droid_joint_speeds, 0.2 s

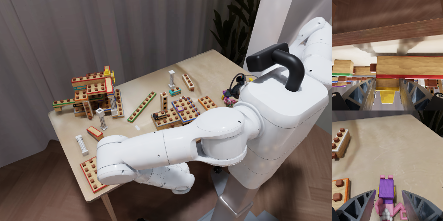R joints 15 -28 -70 -127 105 -39 -60, 385 -324 83, 74 -26 -62, -33 -94 0, 37. L joints 21 -30 59 -121 125 39 -61, 315 180 47, 86 -24 -45, 27 96 0, 31. Camera -238 542 957, 57 -40 -71, -58 -82 0

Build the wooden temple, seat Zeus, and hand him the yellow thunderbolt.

[0.00, 0.00, 0.00, 0.00, 0.00, 0.00, 0.00, 0.58, 0.00, 0.01, 0.01, 0.00, -0.03, -0.02, 0.02, 1.00]
